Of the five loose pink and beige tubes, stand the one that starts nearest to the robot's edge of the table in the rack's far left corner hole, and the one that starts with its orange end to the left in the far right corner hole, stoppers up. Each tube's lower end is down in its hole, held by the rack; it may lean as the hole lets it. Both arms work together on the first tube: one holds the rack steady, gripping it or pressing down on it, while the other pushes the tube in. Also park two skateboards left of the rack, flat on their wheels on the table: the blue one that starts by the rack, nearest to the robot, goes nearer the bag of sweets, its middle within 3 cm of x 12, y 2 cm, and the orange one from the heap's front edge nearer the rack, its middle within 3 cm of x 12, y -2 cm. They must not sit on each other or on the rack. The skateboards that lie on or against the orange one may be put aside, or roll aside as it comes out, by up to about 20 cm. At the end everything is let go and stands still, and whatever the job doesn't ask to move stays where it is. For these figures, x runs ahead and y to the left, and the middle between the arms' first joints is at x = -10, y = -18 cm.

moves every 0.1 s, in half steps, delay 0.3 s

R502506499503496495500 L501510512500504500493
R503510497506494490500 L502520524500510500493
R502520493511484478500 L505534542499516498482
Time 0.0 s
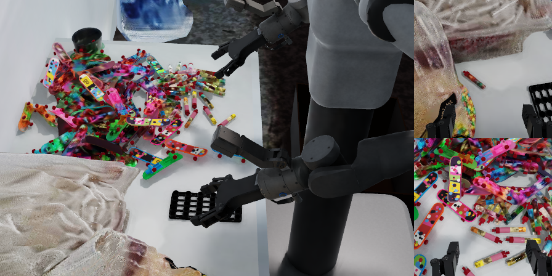C543 R502708541420560494492499600073e628635549 L493706426420558516522503598073e619636402

R503530489516478467500 L507542550499520498486
R503538487523470456495 L507544556501522498479
R505546482525464448495 L506544554501522496485
R502548483526460445460 L506544554499522498478
R503554487524458452460 L506544554499520498485
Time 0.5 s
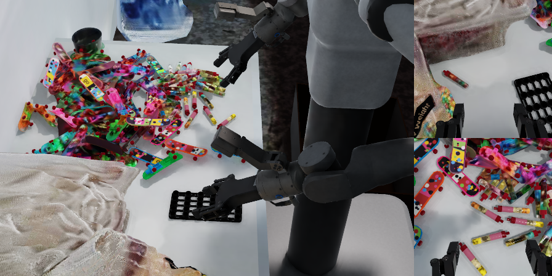C543 R506716540437577492478493597072e622639556 L494713435423558525533503594052e616639400

R494528491517476471472 L505526534501512498492
R502532493521478463485e254434660 L503526532499514498486
R515546486530470442492e158408653 L506538544499518498487
R529562515545462428500e109384623 L507544548501520498485
R550578563562458415500e099366574 L505542542499520498492
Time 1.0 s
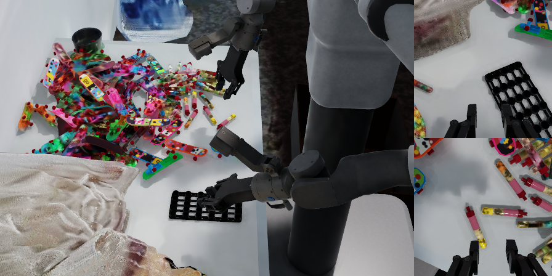C543 R507727535471596493449491585028e594651574 L496722446429560537548502588025e610645397

R555578618572464420500e145358545 L503544534499520498494
R545568664579470431500e199356520 L502546531499520498500
R521548689574480451500e269364511 L501544520500518500495
R494526676561490471500e342384506 L500538515500514500500
R480506624539498489500e416426502 L501522504499508498500
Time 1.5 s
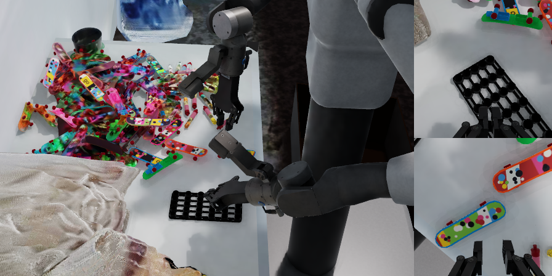C543 R509732510493598482432508573022e559649584 L497732456437561548561500579005e603650396

R482500546515498502500 L501506502
hold
hold
hold
hold
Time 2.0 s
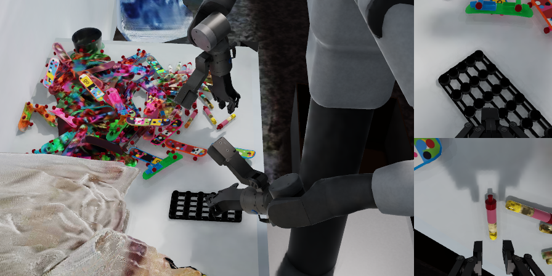C543 R511738535514598515427500568022e530631585 L498739459442561554568500573000e597654395

R498514499498496501500
R496528501500490500500
R499542504501492498500
R501552502499494498500e468498474
R501540504e467490478
R499522511
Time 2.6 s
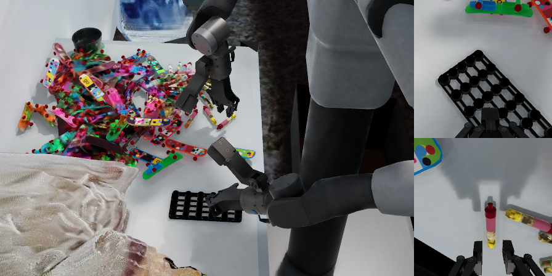C543 R510742534513598515424500565022e528632584 L498739459443561554569500573000e597654395

R500514506502500499486
R501512502502500499486e480490487
R500508500500500500484e480488489
R497502503500498500490
R499502502501500502491
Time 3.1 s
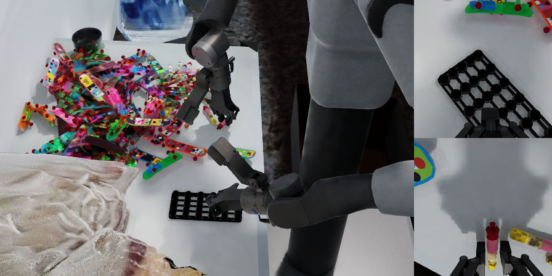C543 R510749534513598515423500564013e524632580 L498739459443561554569500573000e597654395

R499502502501500502491
hold
R499494502
R499484502
R501462502
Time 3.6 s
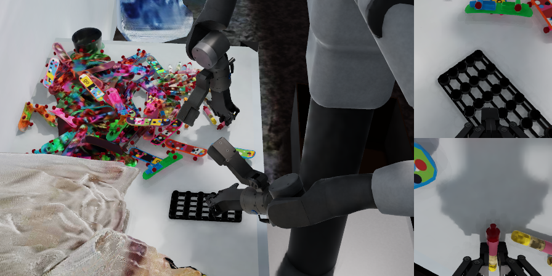C543 R510749534513598515423500563010e521630579 L498739459443561554569500573000e597654395

R498448501e487458514
R498456499e479458508
R495470504
R501486502
R499494502
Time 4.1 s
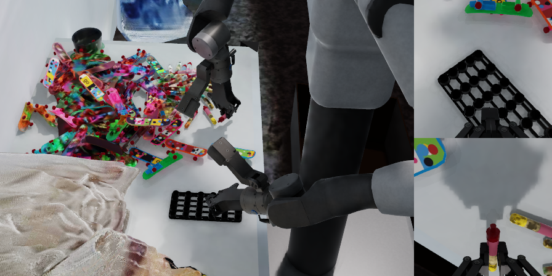C543 R511742534513598515423500564010e521626581 L498739459443561554569500573000e597654395

hold
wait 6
R496494486493500504491 L504512501
R491488474486498510491 L509524502
R478472444468496521491 L506528500
R472460419454494529491e535470544 L502524499
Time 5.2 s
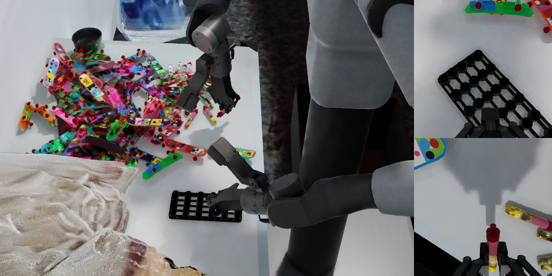C543 R510739535513598515423500563010e520623582 L498739459443561554569500573000e597654395

R464454398442494539491e546478548 L498516501
R460458384433492543491 L498512501
R464472381429490544491 L498508501
R462486384431490544491 L500508500
R459508389433492543491 L501504502
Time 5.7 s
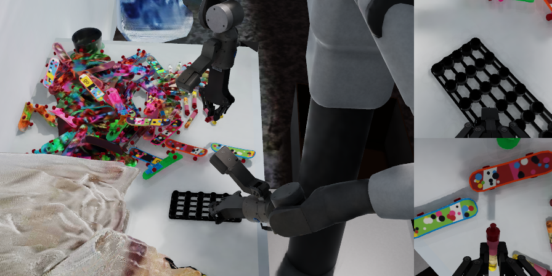C543 R501730514485596475419502559010e527619590 L499745459443562554569500573000e596655396

R455520388433492543491e512614439
R461534403442492537491e515624417
R459542420449496533491
R471536446467498524491
R483530469483498513491
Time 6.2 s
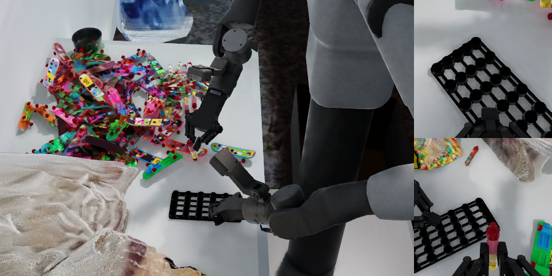C543 R488726482458547423413502549009e532634585 L499746459443561554569500573000e595656397

R491514488493500506491
R495508497
hold
hold
hold
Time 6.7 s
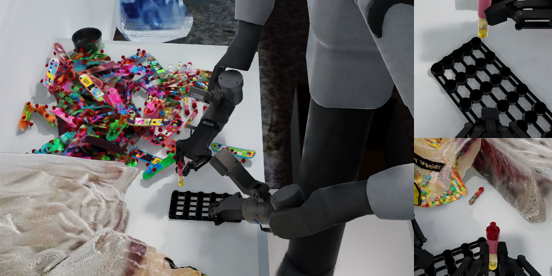C543 R483731471454521414412500547009e534651567 L499746459442561554569500573000e595656397

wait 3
R495502483504500499491 L502504499
R491506467507500496491 L502504499
R488506441512498492491 L502506499
R482508428516500491491 L501508498
R486502440511498495491 L503508497
R491504461505498496491 L503508497
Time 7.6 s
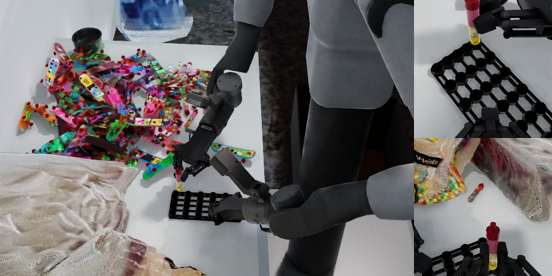C543 R482733468454525415412500547009e533651566 L499746460442561554569500573000e595656397

R492512479 L503506497
R493514481 L505506496
R497510490 L505508496
R499504498 L505508496
L505506496
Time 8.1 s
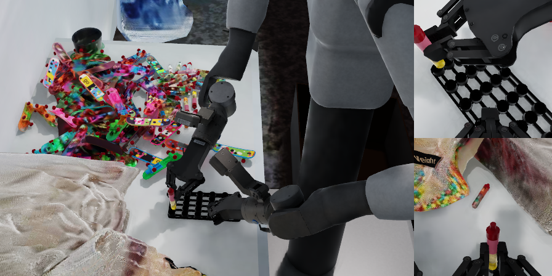C543 R479736456456535417412500547009e528652559 L498746460442560555569500573000e595656397

L505506495
L505508495
L505506496
L505506496
L505508495
L505508496
L505506496
L505506495
L505508495
L505506496
R497500503 L505506496
R495500504 L505508495
R495500504 L505508495
L505506496
L505506496
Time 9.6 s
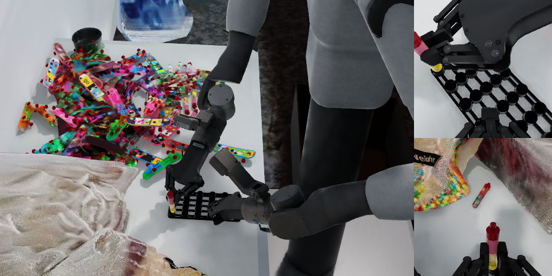C543 R478737455456535417411500547009e529653557 L498746460442560555569500573000e595656397

L505508495
L505508495
L505506496
L505506496
L505508495
L505508495
L505506496
L505506495
L505508495
L505508496
R500502500 L505506496
R499504502 L505506495
R500506500 L505508495
R501504498 L505508496
R501504498 L505506496
R501504498 L505506495
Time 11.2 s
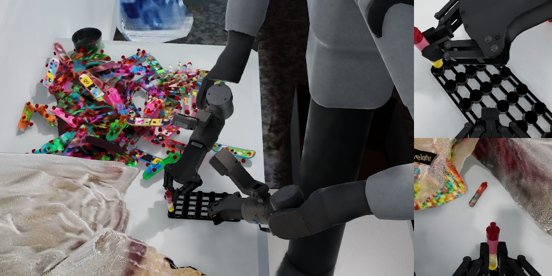C543 R477737456456535417412500547009e528653557 L498746460442560555569500573000e595656397

R501504498 L505508495
R502506499 L505508496
R502506499 L505506496
R500506500 L505506495
R501504502499500502491 L505508495
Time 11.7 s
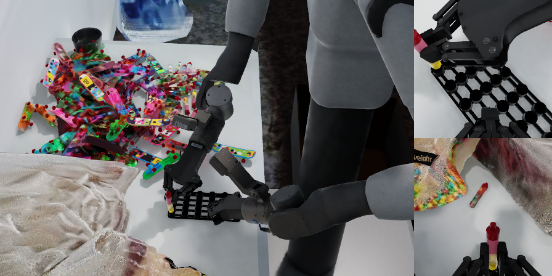C543 R477737455456535417411500546009e529653556 L498746460442560555569500573000e595656397

R501504502495500504492 L505508496
R501508502493500504491 L505506496
R501508502491500505492 L505508495
R501508502491502505491 L505508495
R501510502491502505491 L505508495
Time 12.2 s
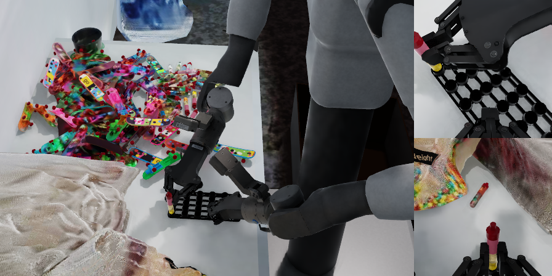C543 R478738455456532416411500546009e530654555 L498746460442560555569500573000e595656397

R501506502495500504491 L505508495
L505508495
L505508495
L505506495
L505506495
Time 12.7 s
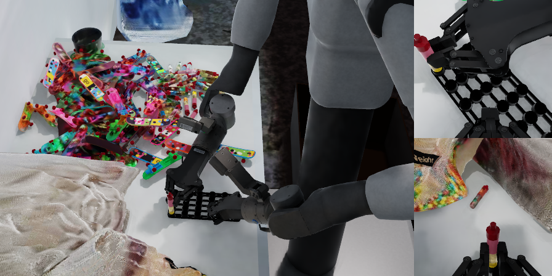C543 R478740456455525415412500547009e533657550 L498746460442560555569500573000e595656397

L505508495
L505508495
L505506495
L505506495
L505506495
L505506495
L505506495
L505506495
R500500500500500500514 L505506495
R500500500500500500514 L505506495
R500500500498500501511 L505506495
R501496496 L505506495
R503498495 L505506495
R501496496 L505506495
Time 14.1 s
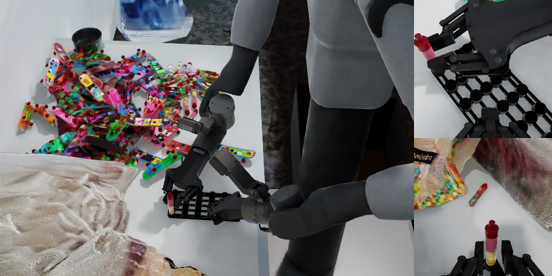C543 R478741456455526415412499547021e533657550 L498746460442560555569500573000e595656397

L505506495
R507488511 L505508495
R515480525 L505506495
R518476549497512488500 L505506495
R518470557489526476500 L505508495
R515468564481542462500 L505506496
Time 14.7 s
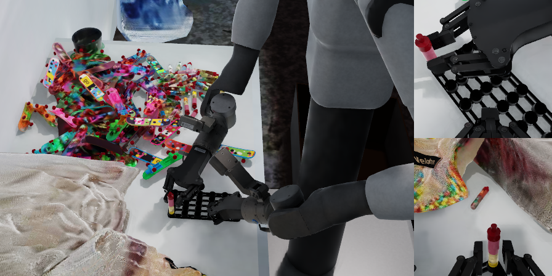C543 R479739457454525414412500547022e533657553 L498746460442560555569500573000e595656397

R516472568474554451500 L503504497
R518474572471558446500e570492568 L503504497
R518478574472560443500e573490561 L501502498
R511480578472564443500
R512482575473562445500
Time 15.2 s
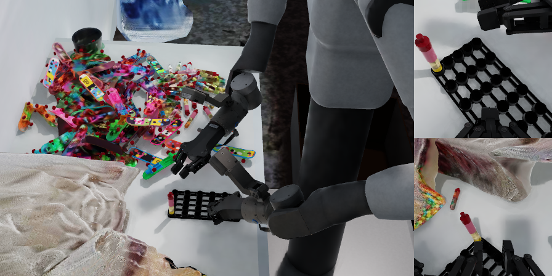C543 R482733474436531430438533571022e541653571 L498746460442560555569500573000e595656397

R512486573473562445500
R510488574471562446500
R510492574471562446500
R506496577473562445500e544486523
R505500578473562447500e540490516
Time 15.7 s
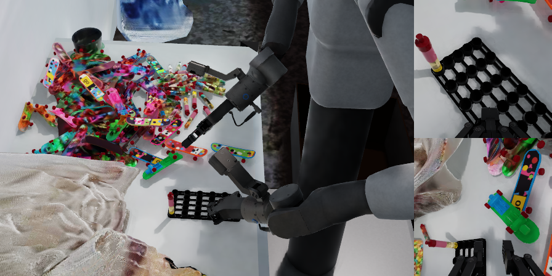C543 R484730493426553459503564576022e554649583 L498746460442561554569500573000e595656397

R503502578473562447500
R501508581475562445500
R497510580475564447500
R494514583475564447500e543528476
R494520585475562447500e561558442
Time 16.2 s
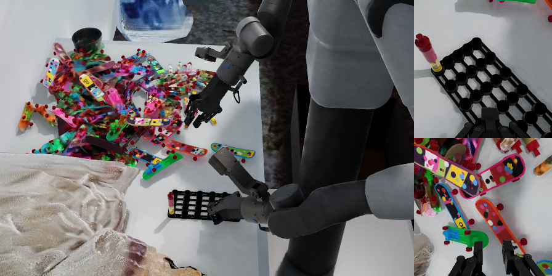C543 R488732514448583481578555530022e564646587 L498746460442561554569500573000e595656397

R496520578477560452500
R496520569481554460500
R496514547486536473500e500532454
R497510528491522482500e499524465
R501508512495510491500
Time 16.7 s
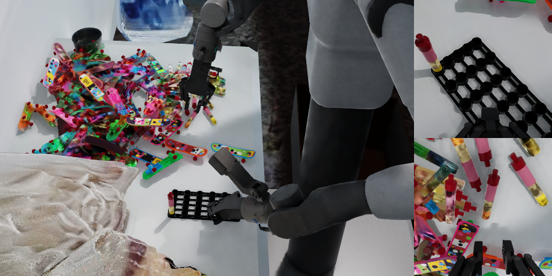C543 R489736533482596480596512474022e571653580 L498746460442561554569500573000e595656397

R498504507
hold
hold
hold
hold
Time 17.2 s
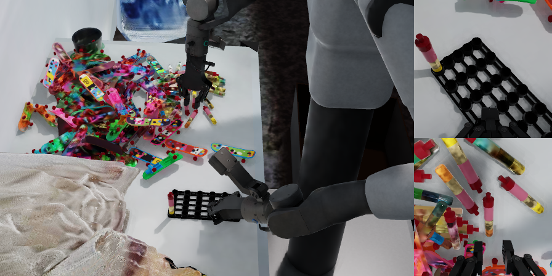C543 R488738538490597477592500461022e571658573 L498746460442561554569500573000e595656397

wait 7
R499514496
R495528491500498500500
R497544490e501524456
R498552494e504528445
R505540495
R504526501
R502516501500500500487
R502512499500500500487e507512471
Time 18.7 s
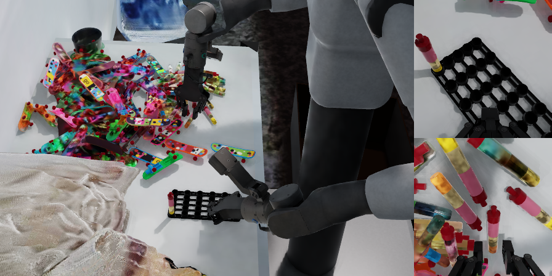C543 R487746536490597477593500462022e570662566 L498746460442561554569500573000e595656397

R500506500500500500483e505512472
R503502495498502499490
R506502500499500498491
R506502500499500498491
R504502501500500500491
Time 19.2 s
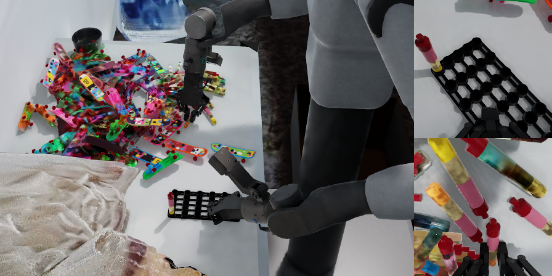C543 R487749536490597477593501462010e571664561 L498746460442561554569500573000e595656397

R504494501
R504484499
R500462500
R497446503
R497454503
R496468501
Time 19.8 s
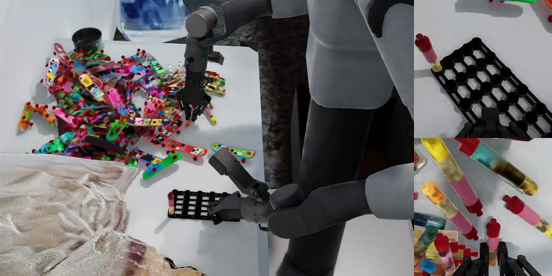C543 R488747536491597476592500462010e572664562 L498746460442561554569500573000e595656397

R498484501
R499492502
R499498502
hold
hold
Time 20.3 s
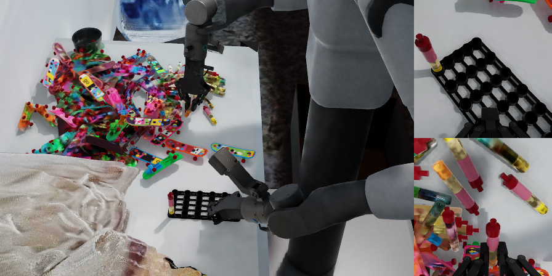C543 R488740536490597476592500462009e573662564 L498746460442561554569500573000e595656397

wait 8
R501494496503494503491
R501492489508488508491
R505484472515474519491
R509476458522464527491
R514470444528452536491
R515466434534442542491
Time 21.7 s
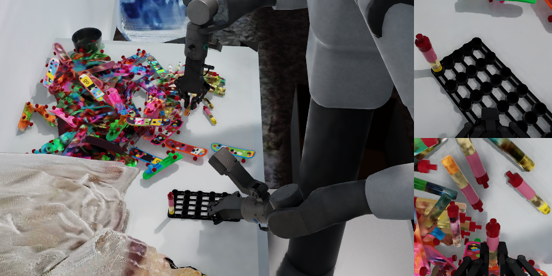C543 R487738536486597481595507468009e574662565 L498746460442561554569500573000e595656397

R519470426534440542491e525478532
R519476424534440542491e518480528
R520484428536438542491
R521490426536438542491
R520496428536440542491
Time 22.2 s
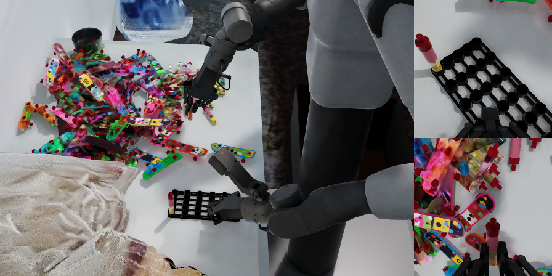C543 R487730523455589497588544520009e581658571 L498746460442561554569500573000e595656397

R519504433536440542491
R516508436536440542491
R516512436538442541491e496506493
R514518436539442543491e492510488
R512524437536442542491
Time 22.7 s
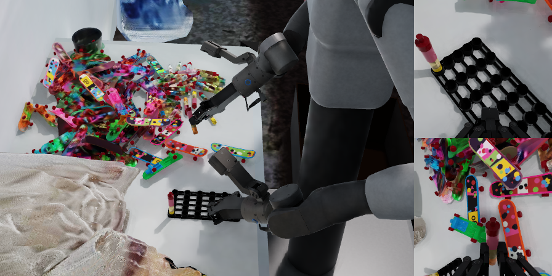C543 R489726506424564491538555575009e582656574 L498746460442561554569500573000e595656397

R510530439538444541491
R506532438539444543491
R506532445533450537491
R503532458527458532491
R502522470518472522491
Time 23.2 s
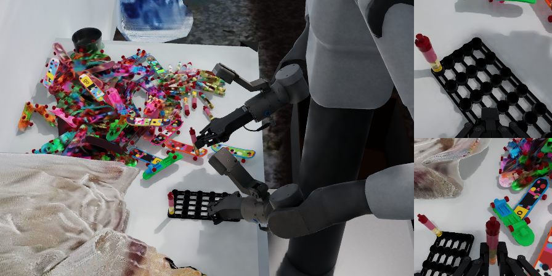C543 R490728492414540468479530593009e578657573 L498746460442561554569500573000e595656397

R502516483511484511491
R501506489504492505491
R502502493e507502494
R503500495e509502495
hold
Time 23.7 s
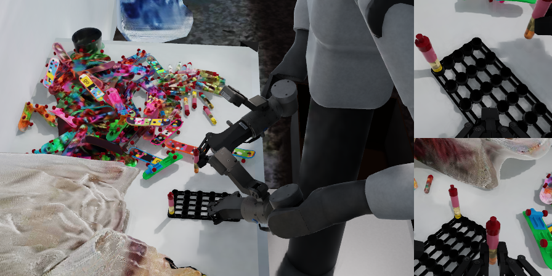C543 R491734482420527447445500583009e570660569 L498746460442561554569500573000e595656397

hold
R503502497
hold
hold
hold
hold
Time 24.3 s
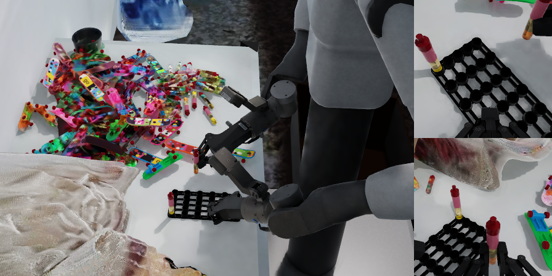C543 R491734481420527446444500583009e571661568 L498746460442561554569500573000e595656397

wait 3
R487502491503500495491
R474506482506500492491
R452500468508500490491
R441504458510500485491
R449500466506500490491
R465500476503500495491
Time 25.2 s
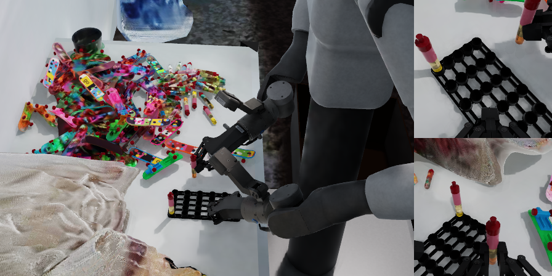C543 R489737479422533447444499583009e569661567 L498746460442561554569500573000e595656397

R478512489
R481512491
R489510497
R494502502
hold
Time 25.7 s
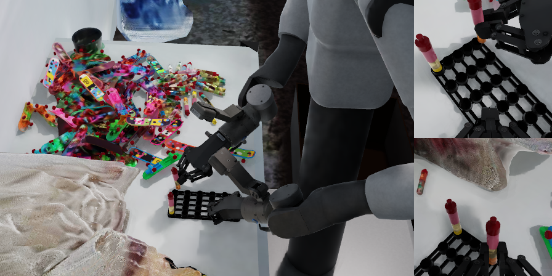C543 R480738472425541449444500583009e563663562 L498746460442561554569500573000e595656397

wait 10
R500504500
R498506501
R498506501
R499504498
R499504498
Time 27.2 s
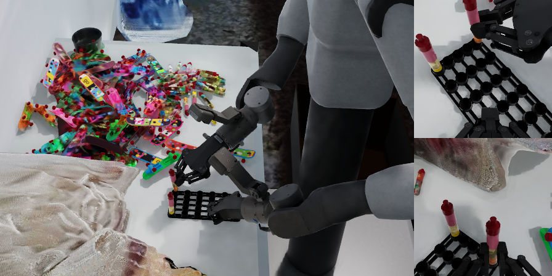C543 R479739472424541449444500583009e562664561 L498746460442561554569500573000e595656397

R499504498
R500504500
R500504500
R500504500
R500504500
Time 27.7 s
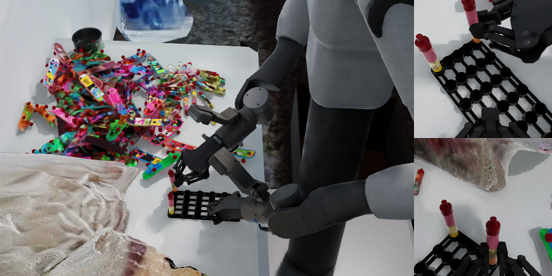C543 R478740472424541449444500583009e562664560 L498746460442561554569500573000e595656397

R500504500499500502491
R500504500495500505491 L501502498
R502508501496500507491 L501502498
R502508501494500510491 L501502498
R502510501494500510491 L501502498
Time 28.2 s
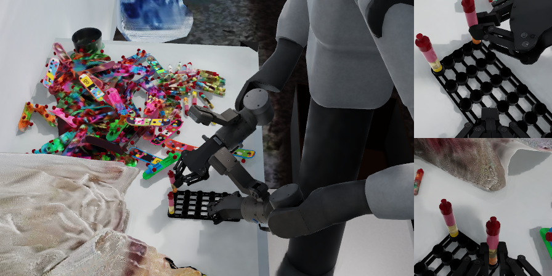C543 R478741472424540448444500583009e562664559 L498746460442561554569500573000e595656397

R502512501494500508491 L501502498
R502508501 L501502498
R502504499
R500502500 L501502498
hold
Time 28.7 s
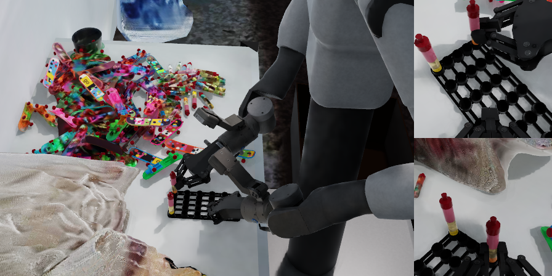C543 R478742472421531447444500583010e562665556 L498746460442561554569500573000e595656397

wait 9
R500502500500500500514
R500502500500500500513
R500500500500500500510
R499494498
R499496498
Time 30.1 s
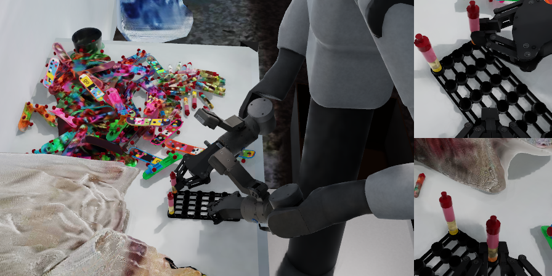C543 R479743472421531447444500583015e562666555 L498746460442561554569500573000e595656397

R499498498
hold
R512490507
R525480516
R531468537502502499500 L501484498
R533458551501504498500 L501468498
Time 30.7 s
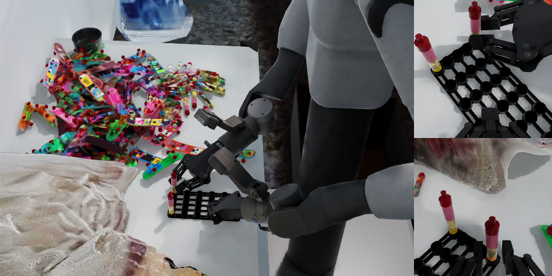C543 R479742472421531447444500583021e563665557 L498746460442561554569500573000e595656397

R525442578503508495500 L503450512494520502514
R518432597502510493500 L501442527488540503508
R513428608502512493500 L501452543485562504512
R513430610504512493500e542428586 L504466553481576505505
R510440613504512493500e539422576 L502472553478582504514
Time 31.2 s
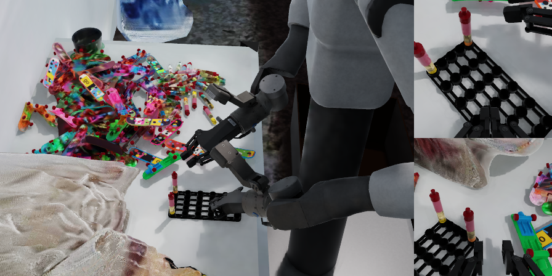C543 R485733487420535451448500585021e570658572 L501741461450565557575501566005e594654393

R507448618502512491500 L501472558478584504510
R507460625504512491500 L499474556479584506515
R505466625506512492500 L501478556477584506510
R503476619506512492500 L501480558479586508513
R501480616504512493500 L502480562482586509509
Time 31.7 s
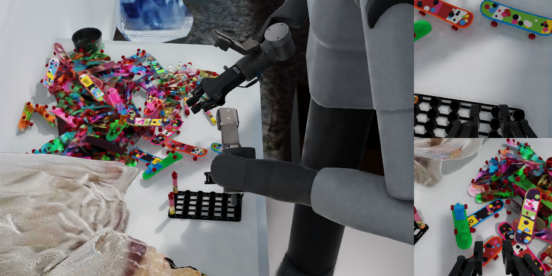C543 R488719514418542461457501590021e577641592 L506736472490576564599507508022e572657383

R500488583503508495500 L503484557480586512510
R500492552503504497500 L506486559483586513507e363476583
R501498520 L506490559486586518505e369462583
R500498506e508498500 L503498549485588523500
L506504552490588524500
